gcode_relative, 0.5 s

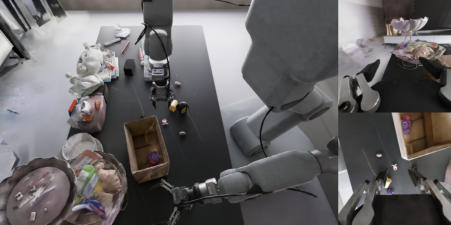R 351 -170 175, 5 14 -99, 95 -32 0, 58. L 535 208 180, 95 -15 -26, -14 -99 3, 100. Camera 502 323 894, -20 -52 -83, -94 35 0

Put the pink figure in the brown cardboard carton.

T1 G91 G1 X-12.8 Y-23.6 Z-41.0 A1.0 B-0.7 C11.0 S55.2
